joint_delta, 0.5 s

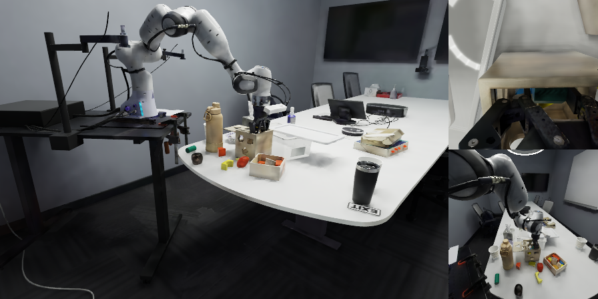R joints -32 53 22 -98 -30 144 -134, 638 -126 104, -1 0 -100, -64 -77 0, 49. Camera 612 -1441 490, -11 94 -32, 99 11 0

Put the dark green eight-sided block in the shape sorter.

R484445514447509497503501
